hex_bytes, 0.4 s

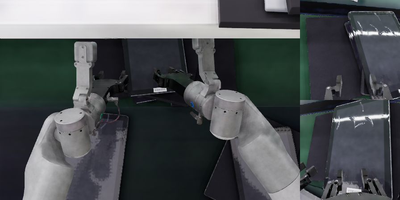R 37 987 389, -45 65 61, 89 40 23, 35. L -95 1000 383, 21 65 73, 97 -23 -8, 51. Camera 1098, 0 95 31, 100 0 0

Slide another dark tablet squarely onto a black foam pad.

99E9498B07F28047E184292C8EA93081A7FE7E94C1
